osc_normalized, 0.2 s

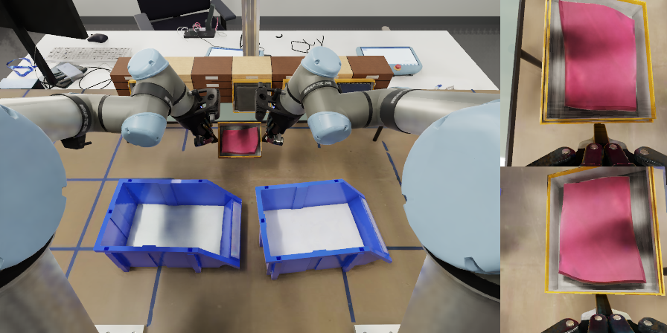R 586 -48 152, 18 34 -92, 98 1 20, 0. L 583 107 152, 19 -34 -92, -98 -2 -20, 0. Camera 0 0 759, 62 0 -78, 0 -100 0

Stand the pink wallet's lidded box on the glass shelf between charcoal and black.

[0.096, 0.196, 0.070, 0.003, -0.323, -0.001, 1.00, 0.095, 0.196, 0.077, 0.000, -0.322, -0.005, 1.00]
